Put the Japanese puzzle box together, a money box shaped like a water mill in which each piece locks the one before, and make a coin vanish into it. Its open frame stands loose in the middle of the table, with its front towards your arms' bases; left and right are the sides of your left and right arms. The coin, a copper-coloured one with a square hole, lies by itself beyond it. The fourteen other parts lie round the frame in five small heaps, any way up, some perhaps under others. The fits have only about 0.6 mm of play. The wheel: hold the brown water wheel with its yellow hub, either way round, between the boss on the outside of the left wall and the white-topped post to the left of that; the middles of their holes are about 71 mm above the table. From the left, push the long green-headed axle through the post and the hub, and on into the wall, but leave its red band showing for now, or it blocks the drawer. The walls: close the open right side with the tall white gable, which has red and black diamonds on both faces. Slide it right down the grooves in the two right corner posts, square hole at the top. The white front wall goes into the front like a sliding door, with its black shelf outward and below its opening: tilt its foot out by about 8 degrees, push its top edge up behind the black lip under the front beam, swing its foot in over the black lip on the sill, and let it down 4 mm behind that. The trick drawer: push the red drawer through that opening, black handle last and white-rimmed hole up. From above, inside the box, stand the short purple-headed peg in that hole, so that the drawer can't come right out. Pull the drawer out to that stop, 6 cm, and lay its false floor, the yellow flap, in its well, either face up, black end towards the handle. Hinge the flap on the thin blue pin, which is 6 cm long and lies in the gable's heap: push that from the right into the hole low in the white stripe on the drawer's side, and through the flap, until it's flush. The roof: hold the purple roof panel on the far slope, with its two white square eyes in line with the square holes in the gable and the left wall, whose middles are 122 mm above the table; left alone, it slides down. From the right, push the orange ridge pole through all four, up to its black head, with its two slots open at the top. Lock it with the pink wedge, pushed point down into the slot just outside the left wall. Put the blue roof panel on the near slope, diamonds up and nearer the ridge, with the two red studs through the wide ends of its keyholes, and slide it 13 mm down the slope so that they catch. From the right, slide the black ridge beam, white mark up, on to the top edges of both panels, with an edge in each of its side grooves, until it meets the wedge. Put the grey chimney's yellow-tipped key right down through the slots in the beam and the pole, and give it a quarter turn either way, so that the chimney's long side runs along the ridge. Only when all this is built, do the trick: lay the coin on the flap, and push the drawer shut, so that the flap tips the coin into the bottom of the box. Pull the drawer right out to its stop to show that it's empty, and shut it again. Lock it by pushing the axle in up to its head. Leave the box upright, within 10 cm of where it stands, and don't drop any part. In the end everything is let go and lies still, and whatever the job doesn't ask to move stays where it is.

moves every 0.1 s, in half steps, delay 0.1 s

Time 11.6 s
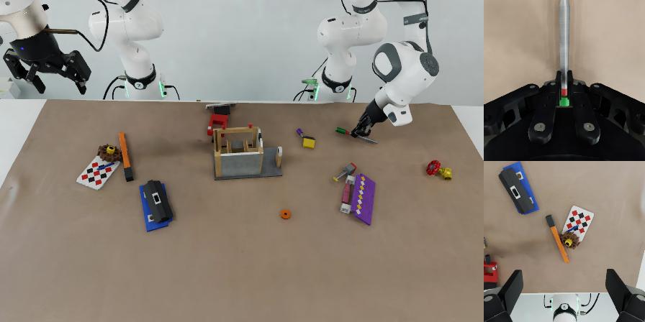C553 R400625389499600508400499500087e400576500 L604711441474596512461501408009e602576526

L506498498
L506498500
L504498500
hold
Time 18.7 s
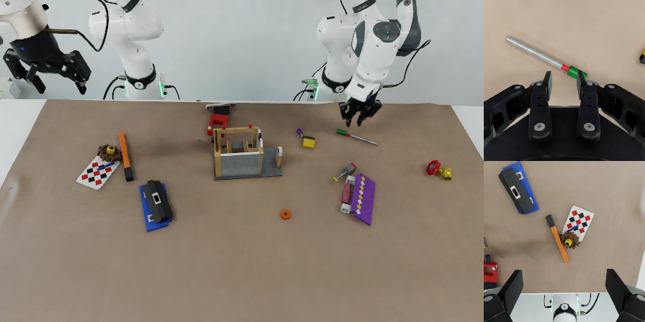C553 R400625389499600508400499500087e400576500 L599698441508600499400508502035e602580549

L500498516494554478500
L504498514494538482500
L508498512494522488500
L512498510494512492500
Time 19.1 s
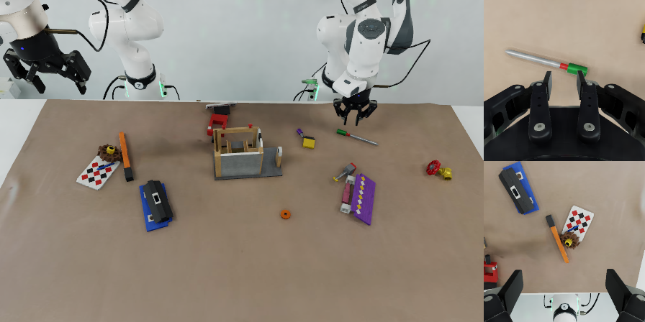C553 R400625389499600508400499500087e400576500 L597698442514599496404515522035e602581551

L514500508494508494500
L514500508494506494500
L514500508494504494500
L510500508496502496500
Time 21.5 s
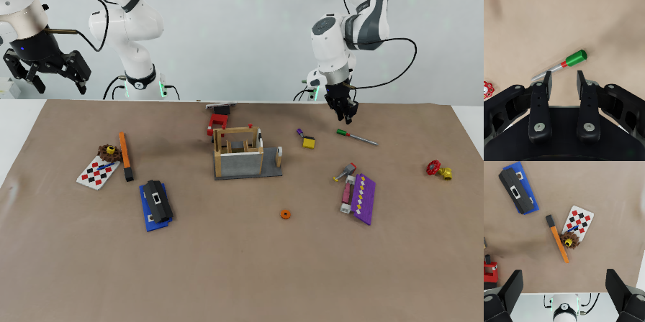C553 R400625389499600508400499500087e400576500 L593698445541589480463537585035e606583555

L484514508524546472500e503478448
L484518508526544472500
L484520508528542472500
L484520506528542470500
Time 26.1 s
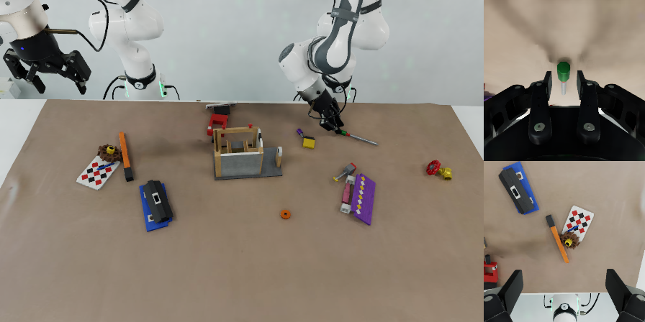C553 R400625389499600508400499500087e400576500 L593709446564572474540497592035e599576530

hold
L502502498506502496500
L508504496512502494500
L508506496512500496500
L504506494508500498500
L500508494506498500500
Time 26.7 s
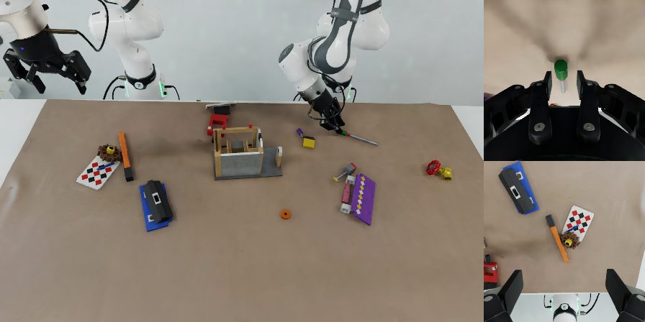C553 R400625389499600508400499500087e400576500 L594709446565571475542494591035e600576530

L500508494506496500500
L500508494506496500500
L500508494506496500500
L498508494506496502500
L498508494
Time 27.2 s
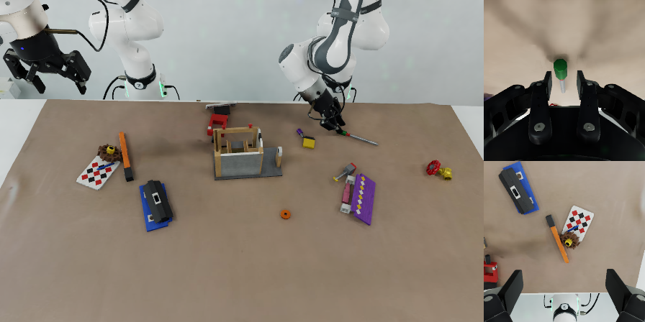C553 R400625389499600508400499500087e400576500 L594709446566571475542493591035e599576529

L496508496
L496508498
L498506502
L498504504
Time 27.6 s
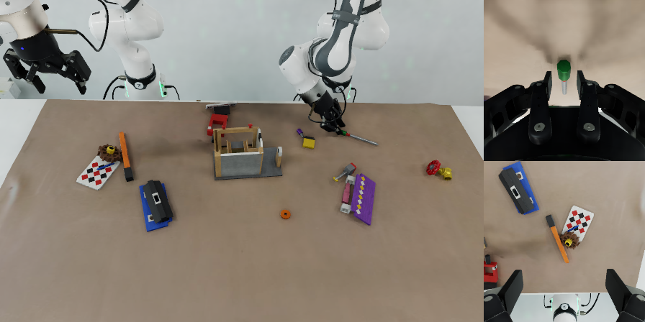C553 R400625389499600508400499500087e400576500 L594710445566572478541491591035e599576527

hold
hold
hold
L500496500
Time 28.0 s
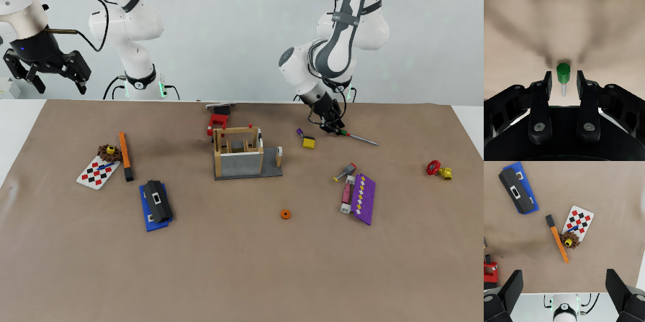C553 R400625389499600508400499500087e400576500 L594710445566572479540491591035e598576526

L500496500
L500496500
L500496500
L500496500
L500496500
L500496500
L500496500
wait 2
L502500502
L504502502
L506506502
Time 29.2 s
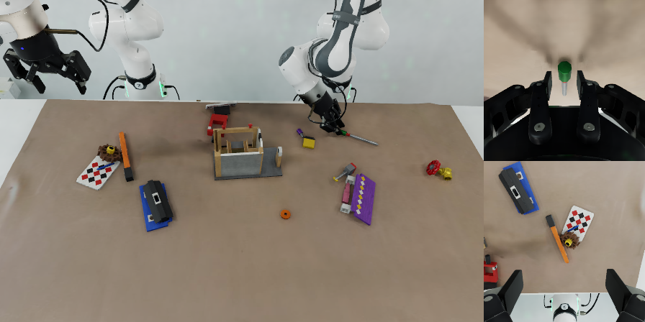C553 R400625389499600508400499500087e400576500 L594710445565572478540491591035e599576527

L506508502
L508508500
L510510500
L508510500
L508510500
L506510500
L506510500
L506510500
L506508498
L504506496
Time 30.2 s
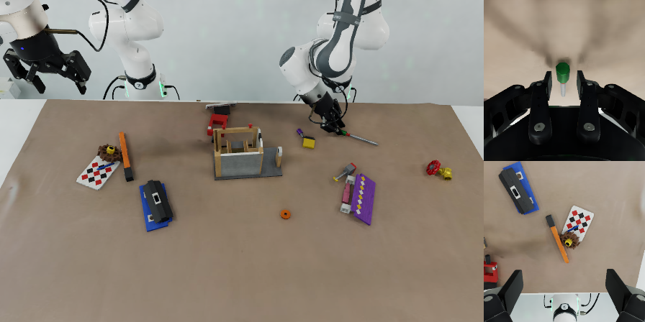C553 R400625389499600508400499500087e400576500 L594711445565573479540491591035e599576527

L502504496
L500502498
hold
hold
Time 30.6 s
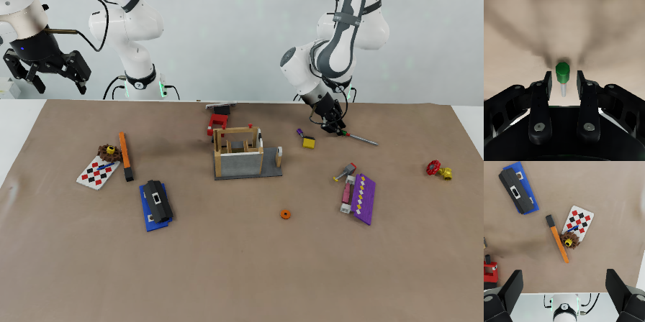C553 R400625389499600508400499500087e400576500 L595711445565572478541491591035e599576527

hold
hold
hold
hold
hold
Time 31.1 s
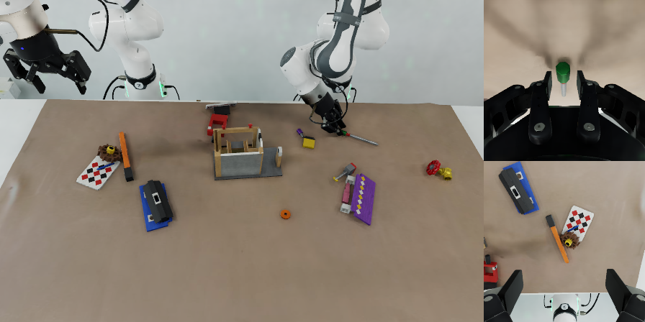C553 R400625389499600508400499500087e400576500 L595711445565572478540492591035e598576527

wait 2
L498502500500500500465
L498500498500500500465
L498500498500500500465
L498500498500500500482
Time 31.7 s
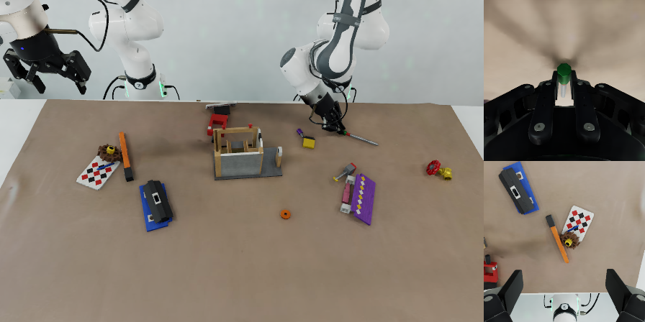C553 R400625389499600508400499500087e400576500 L595711445565572478540491591017e598576526

L498500498500500500483
L498500498500500500483
L498500498500500500483
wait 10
R496508506506512490500 L500488500
R492516514510526482500 L500474500
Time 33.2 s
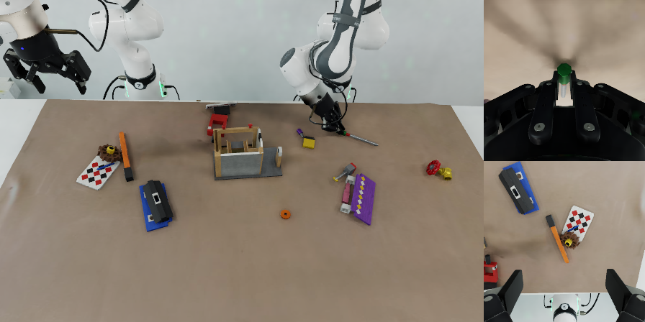C553 R400625389499600508400499501087e399576500 L595711445565572478540492591017e598576526

R486536522516538474500 L500450500
R482554524520542470500 L502428502500498500490
R482576526524542470500 L504420504492490508490
R484590528524540472500 L504418504484482518490
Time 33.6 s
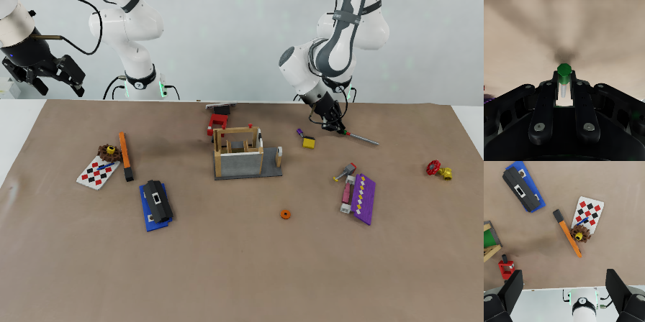C553 R398630392515598515403512519087e398576499 L594707443566572478539493592017e600576529

R492578524520532478500 L508434508484484518490
R494580524520530482500 L510444510484482520490
R496582522518530482500 L510456514484480520490
R496586520518530482500 L512464516484478522490
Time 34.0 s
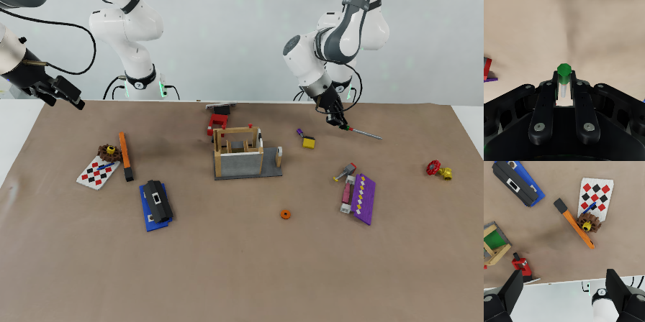C553 R396642396527594523408518535087e396577496 L593699441561576477530504595017e603577537

R492594520518530482500 L512468516484476522490
R492598520518530482500 L510470516482476524490
R492600518518530482500 L510472516482476526490
R496576514514524486500 L508478516486482520490e539522565
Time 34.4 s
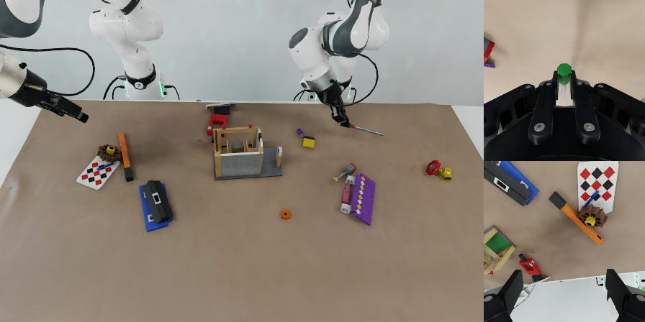C553 R394656399538588527415522549087e395578493 L593695440557579478518514597017e606578541

R496576514516522488500 L508478516486482520490e537522563
R496578514516524486500 L506480516486480522490
R494588514520526486500 L502480514484478526490
R494574512516522488500 L500482516486484522490
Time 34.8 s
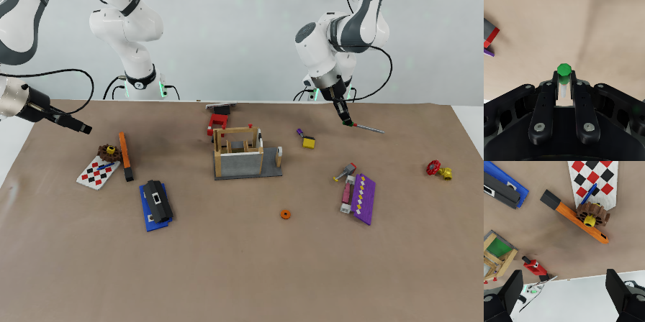C553 R393667401546583531422522559087e394579489 L594693439554582479506521597017e608579545

R492578512518522488500 L500480516486482522490
R494582512520522486500 L502480516486480524490
R492590514522526486500 L502478514484476526490
R494570510516520488500 L504482514488484522490
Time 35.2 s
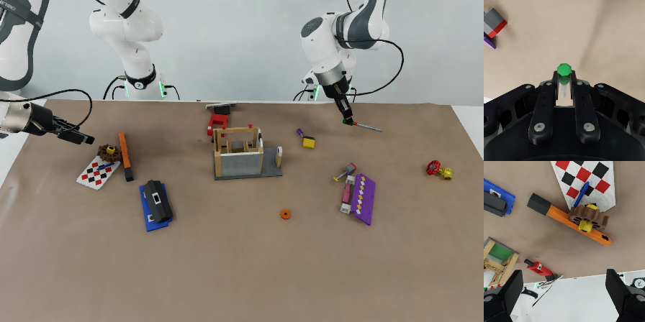C553 R391679403554577534429520568087e393582483 L594691439549584479495528596017e610580548

R492572512520522488500 L504480512488480522490
R494576512524522486500 L504480510486476526490
R494574514524522486500 L506480510486476526490e527526554
R492580520532526483500 L506476506484470528490e527526554
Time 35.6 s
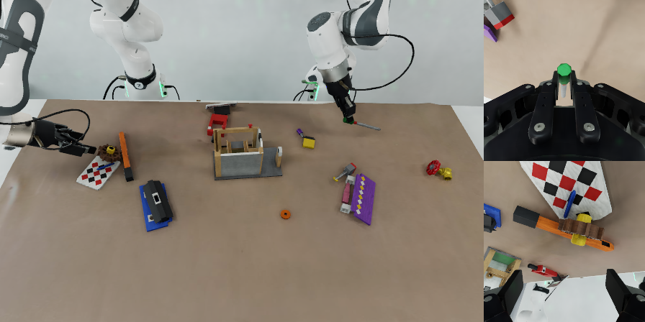C553 R390690405561570536437517576087e390587476 L593689438544587479482532593017e611581550

R490584522538528481500 L504472504482466532490
R494576524542528481500 L500470502481462536490
R496568522542526481500 L498468500481460538490
R514552516530518486500 L500468498481460536490
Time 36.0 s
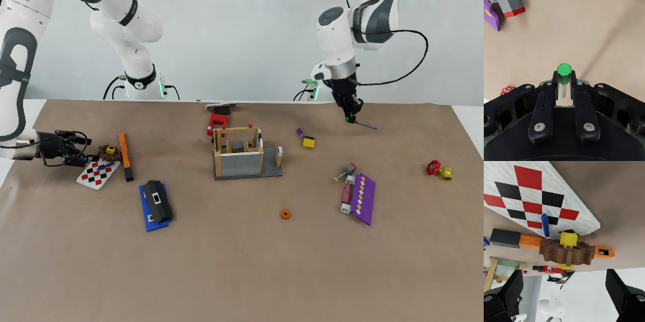C553 R389702410572557539449507586087e387593467 L594687437536591480460535585017e613582553

R528538512520510490500 L502468498483462534490
R534520509510504496500 L502472500486470528490
R528504504506502498500 L500472498488468528490
R522494502 L498472498488464532490
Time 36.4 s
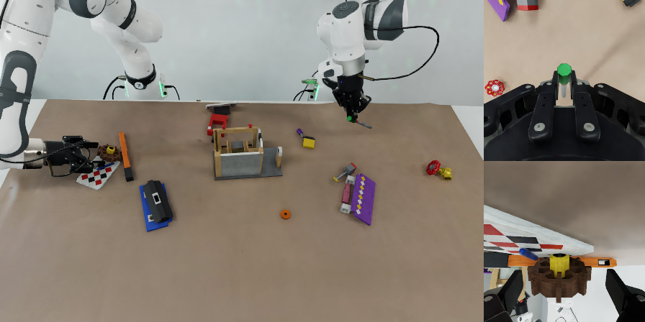C553 R391708412575552541451502587087e386598462 L594684435528594480442533574017e614584555

R516494502 L498470494487458534490
R514494502 L498470492487456536490
R512494502 L500470492489456536490
R512494502 L498470492489456536490
